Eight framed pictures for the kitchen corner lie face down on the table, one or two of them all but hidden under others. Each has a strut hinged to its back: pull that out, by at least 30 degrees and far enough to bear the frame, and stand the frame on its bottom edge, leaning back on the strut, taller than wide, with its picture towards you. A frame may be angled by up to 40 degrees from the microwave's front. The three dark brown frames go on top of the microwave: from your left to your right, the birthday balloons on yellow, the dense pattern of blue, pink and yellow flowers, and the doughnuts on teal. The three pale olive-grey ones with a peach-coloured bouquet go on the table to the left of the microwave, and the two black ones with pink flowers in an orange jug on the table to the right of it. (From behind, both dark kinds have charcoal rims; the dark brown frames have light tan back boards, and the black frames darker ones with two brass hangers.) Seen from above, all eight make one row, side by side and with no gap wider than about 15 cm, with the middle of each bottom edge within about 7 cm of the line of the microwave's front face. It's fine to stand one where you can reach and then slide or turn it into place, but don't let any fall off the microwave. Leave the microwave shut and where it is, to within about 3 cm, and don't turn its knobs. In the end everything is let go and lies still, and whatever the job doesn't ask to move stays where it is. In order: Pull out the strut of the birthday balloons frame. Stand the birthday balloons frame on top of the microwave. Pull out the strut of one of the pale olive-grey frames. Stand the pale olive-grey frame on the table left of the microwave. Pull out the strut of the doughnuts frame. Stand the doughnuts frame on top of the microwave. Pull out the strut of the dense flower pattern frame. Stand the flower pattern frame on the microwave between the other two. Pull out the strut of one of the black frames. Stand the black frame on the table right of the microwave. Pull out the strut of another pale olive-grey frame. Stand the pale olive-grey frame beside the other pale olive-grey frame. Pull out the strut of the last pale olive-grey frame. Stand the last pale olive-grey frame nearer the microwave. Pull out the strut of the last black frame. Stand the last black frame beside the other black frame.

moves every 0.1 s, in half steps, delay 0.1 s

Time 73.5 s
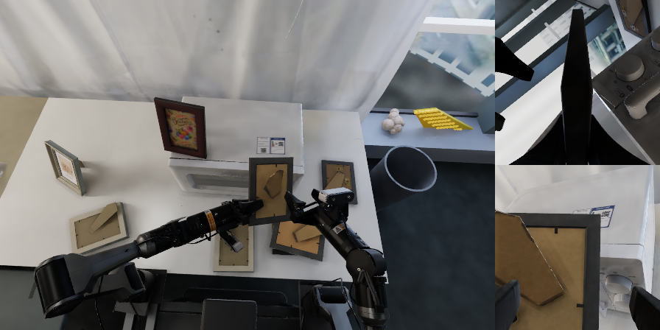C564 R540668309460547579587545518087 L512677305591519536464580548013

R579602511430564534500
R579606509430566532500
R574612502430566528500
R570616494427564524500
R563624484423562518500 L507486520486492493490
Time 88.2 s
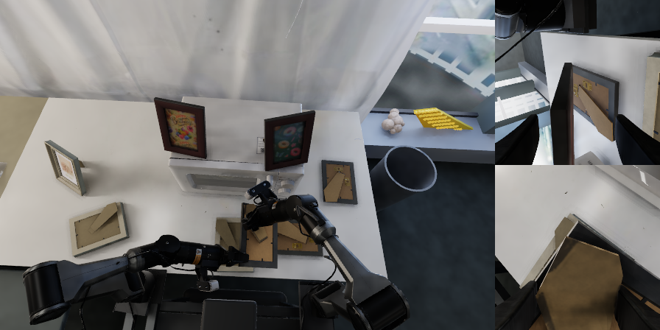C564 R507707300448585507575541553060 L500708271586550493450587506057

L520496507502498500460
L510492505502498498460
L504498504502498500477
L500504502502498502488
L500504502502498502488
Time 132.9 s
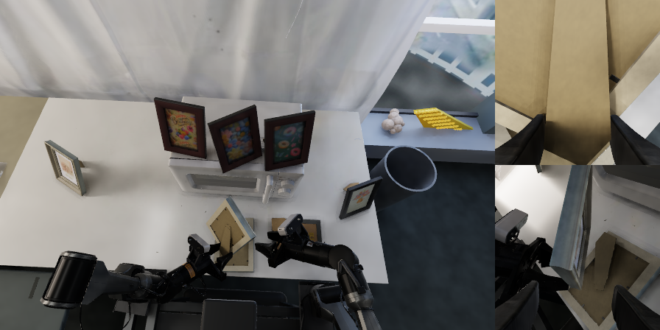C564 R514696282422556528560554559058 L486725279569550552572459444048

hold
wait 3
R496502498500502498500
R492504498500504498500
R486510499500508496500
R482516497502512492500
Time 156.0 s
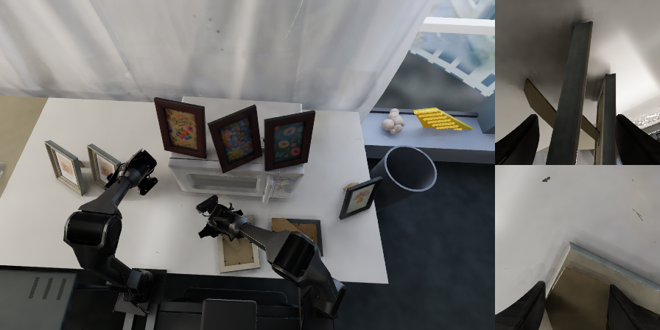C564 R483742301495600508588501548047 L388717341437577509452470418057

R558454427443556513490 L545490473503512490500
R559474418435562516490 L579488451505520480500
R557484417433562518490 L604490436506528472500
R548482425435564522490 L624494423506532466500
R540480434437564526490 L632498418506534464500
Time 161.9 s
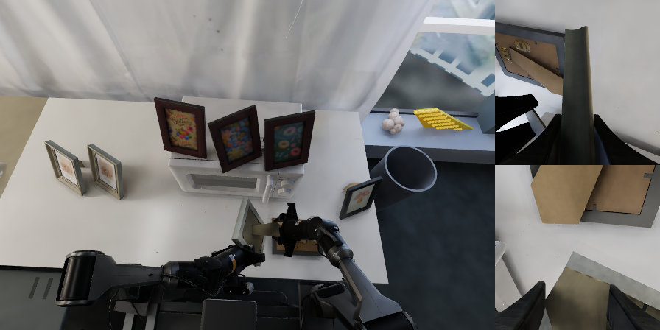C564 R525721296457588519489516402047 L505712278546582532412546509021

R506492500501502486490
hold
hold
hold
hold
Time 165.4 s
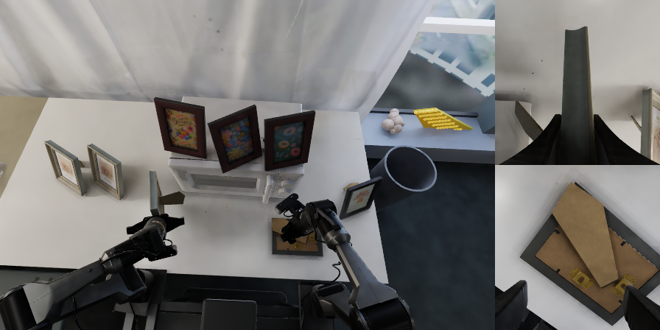C564 R546720294491600499579508561075 L428714304475588541404483478021

R512516531505408486500 L427502616496456534490
R504526530505430490500 L441508592505452518490
R500536528506448492500 L448512565509454510490
R498526526506472496500 L462510532506470506490
R499514516504486498500 L477506513504484504490
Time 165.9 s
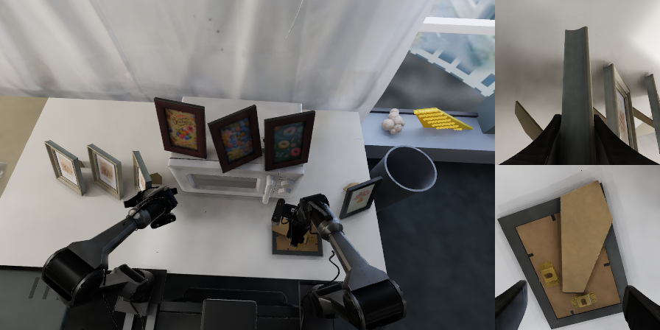C564 R548724298498600497540504591075 L417715322451582529417465458021

R502506508502494498500 L486504505502494504490
R502504506 L490502503
R502504506 L490504503
R502502506 L490504503
R502502506 L492502500
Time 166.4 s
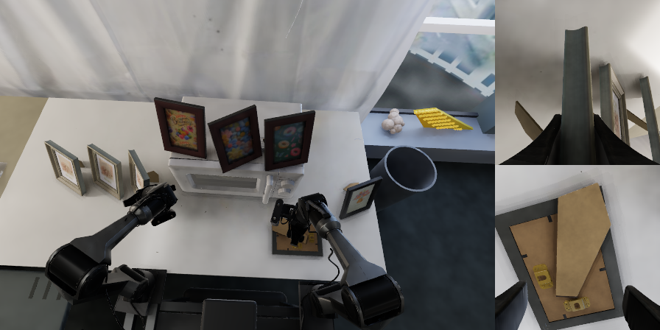C564 R548726299499600497535503594075 L414716324449581527420465452021

L494502498
L496502498
L498502498
L498504498
L500502498
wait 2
L488514499
L478528499500500502490
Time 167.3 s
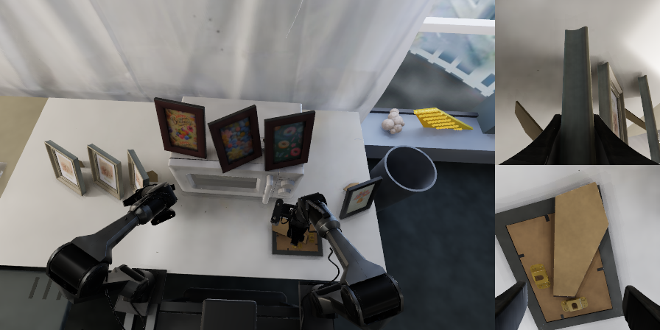C564 R548726300500600498535502594075 L414716324448581527420465451021

L472538504506502508490
L472538508513504511490
L478534505514502507490
L482530499510500503490
L488524495506498500490
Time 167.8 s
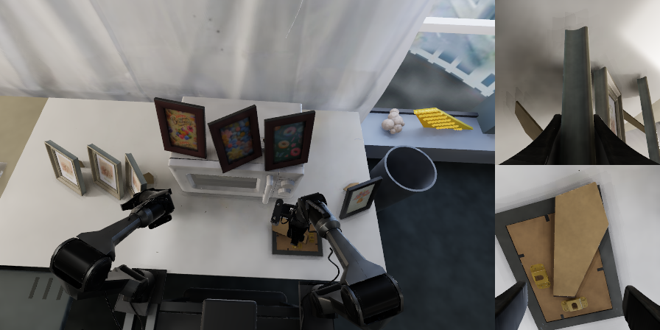C564 R548726300500600498535502594075 L408723324444577531421463451021

L490520495
L494512496
L496504498
L498502498500498500538
L498502498500498500538
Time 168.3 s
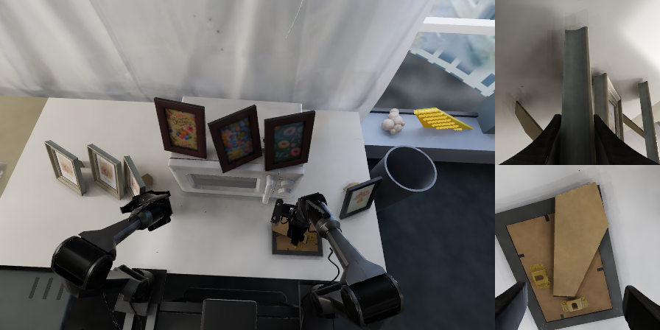C564 R548726300500600498535502594075 L407726324444576533422464449024

L500502498500498500530
L500504496500500500510
L500504496
L500504496
hold
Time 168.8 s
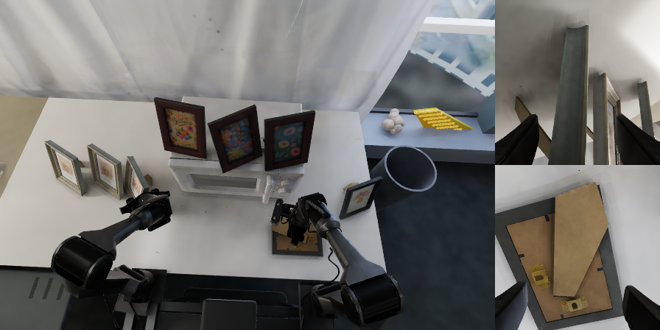C564 R548726300500600498535502594075 L406726324444576533422464449058

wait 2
L500522492501508490500
L497542486505514480500
L497556482508520471500
L499558484512524467500
L508544498512518473500
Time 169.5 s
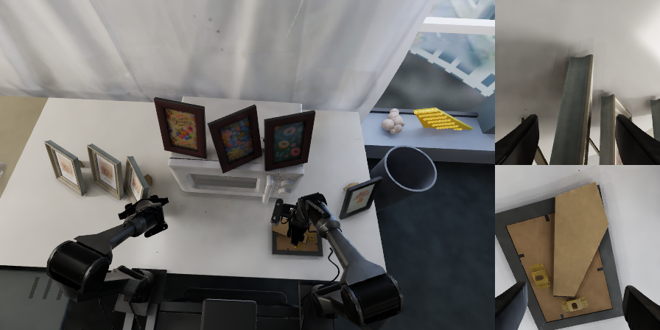C564 R548726300500600498535502594075 L405734320454581537415473454058

L516528507509512481500
L527512518507508488500
L533508520506504492500
L539504520505504490500
L545496523507504488500
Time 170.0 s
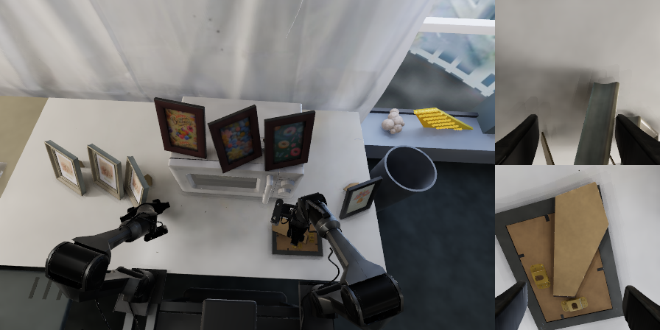C564 R548726300500600498535502594075 L408740320466583544410484459058

L552494529507506486500
L556494529507506484500
L554494531507504482500
L554496531507504482500
L552496533507504482500
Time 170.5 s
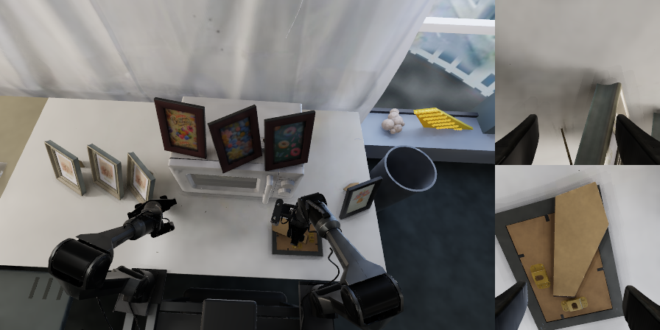C564 R548726300500600498535502594075 L416739325473584548408492462058

L552496533507504482500
L550494535507506482500
L552494537507508482500
L547488511505506486500
L541480486504504492500
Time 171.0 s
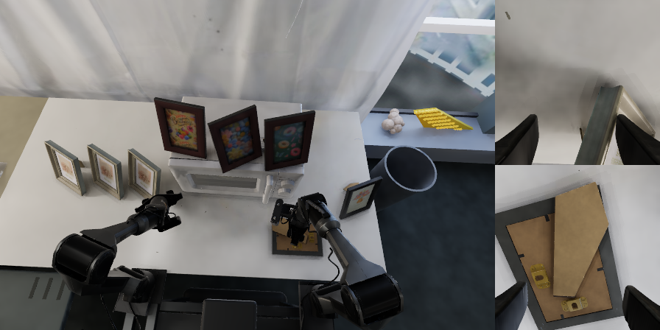C564 R548726300500600498535502594075 L423739330482584551407502464058

L533466474504502494500
L520454469
L508454471
L504458474
L503472484
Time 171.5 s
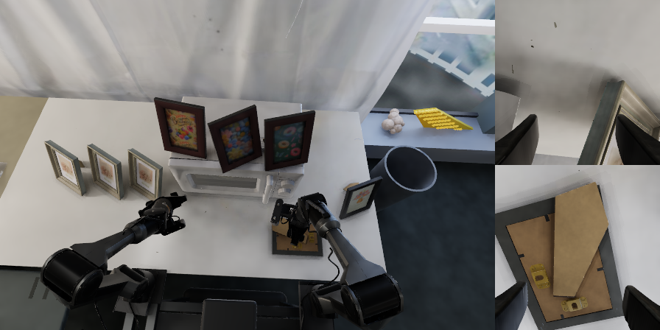C564 R548726300500600498535502594075 L428733326486584553406506465058

L502482494
L502488500
L504488502
L504488504
L504488504
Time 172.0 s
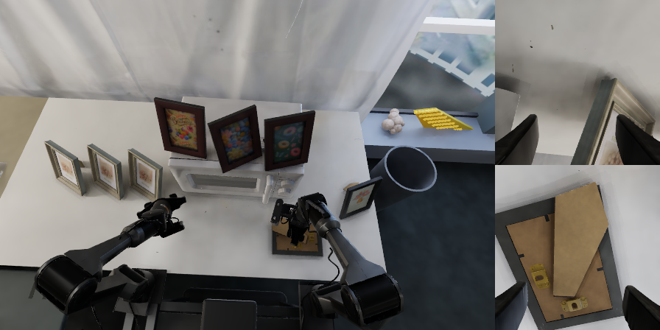C564 R548726300500600498535502594075 L428731323485584552406505465058

L504490504
L502492504
L502496504
hold
hold
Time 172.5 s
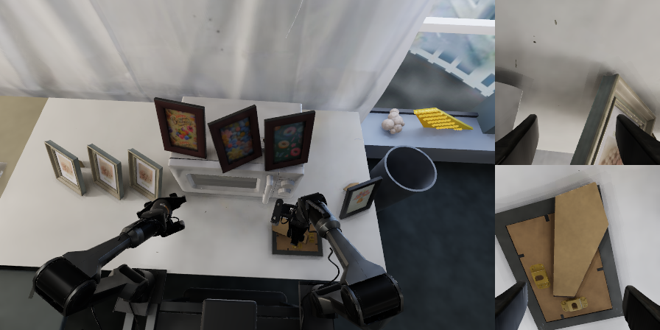C564 R548726300500600498535502594075 L428729324485583553407506465058

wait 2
R492524502502500504500
R486548507502500508500
R482572507503500512500
R482582503503500512500
R486570499503500510500
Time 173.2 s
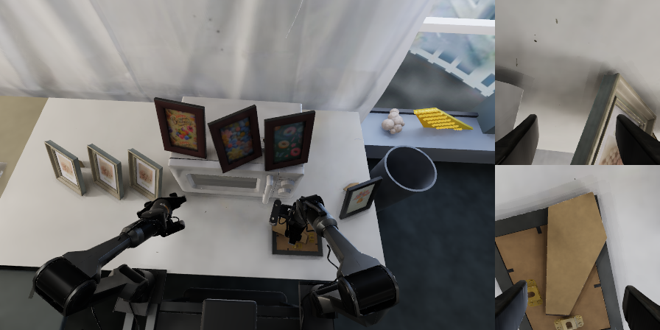C564 R546732302497600500534501594075 L429729324486583553407506465058

R492556498502502506500
R496542498
R498538496
R498534494
R498534492
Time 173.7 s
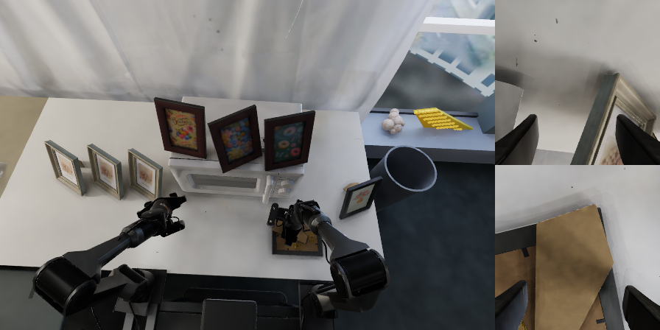C564 R544744303493600502533500594075 L429729324486583553407506465058

R499524490498502502460
R499516490498502502460
R501510488496502500460
R501510488496502500460
R501510488496502500460
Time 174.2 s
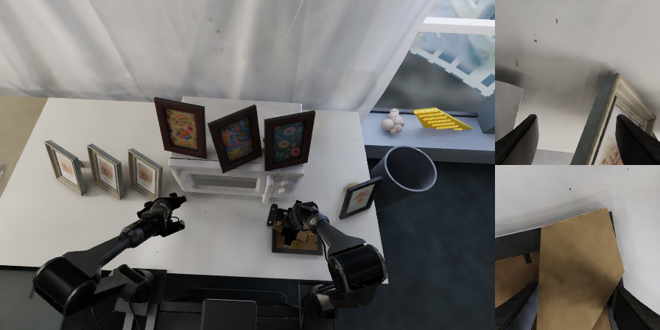C564 R544746303493600502533500594058 L429729324486583553407506465058

R501510488496502500460
R501508488
R501508490
R501508490
R501508490
R501508490
R501508490
R501508490
R501508490
R501508490
R501508490
R501508490
R501508490
R501508490
R501486490 L502496496500490492500
R501464490 L506492492501478482500
R514434471498504502490 L513486485502460466500
R526406460 L517478481503444452500
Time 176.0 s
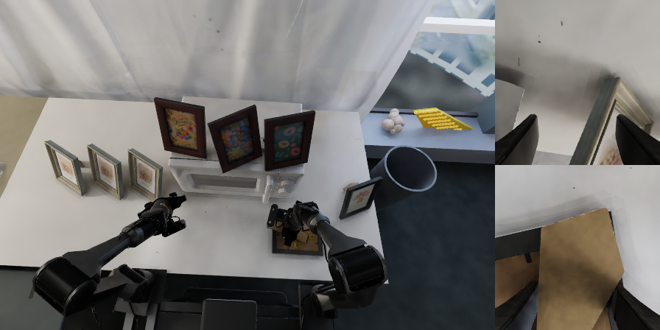C564 R544744302493600501533501594058 L429729323486584552409511459058

R524400438509512516490 L525472477503434442500
R519408415513518525490 L530470472500428436500
R469412454516526537490 L534468468498426434500
R422408503517532545490 L538468466496426432500
R390402542509536548490 L540468466492428430500
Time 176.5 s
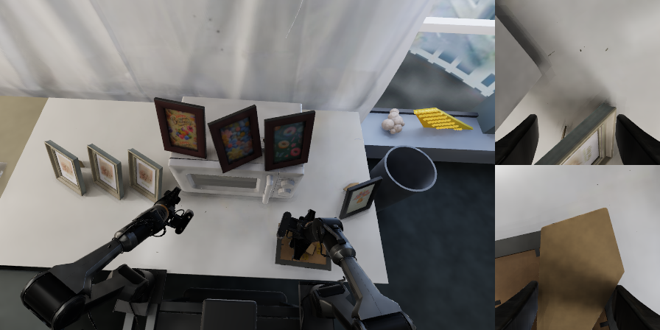C564 R545727292479597510543500590058 L434724318497588548448539424058

R375394559505538548490 L542466464490428430500
R369392552491544551490 L544464465486428431500
R366398538477548551490 L544462463484428431500
R379414517461554552490 L544462463480428429500
R392424502453558553490 L544460463478428429500
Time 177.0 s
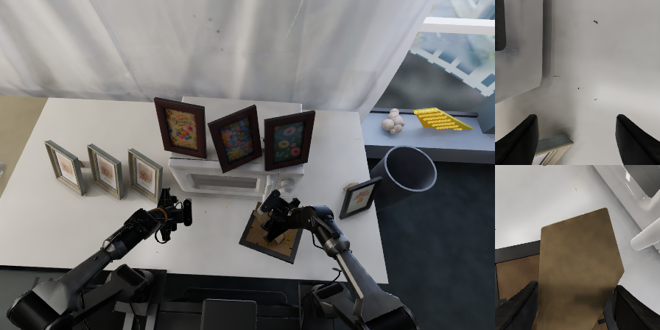C564 R522711301457588518562515577058 L441719311513589543504543410058

R423444490449556545490 L544460463472430430500
R447458485450552539490 L546458463470432432500
R469468484460542528490 L548454463466434432500
R481474485469532524490 L548452463464434430500
R489480489481520515490 L550448463460436430500
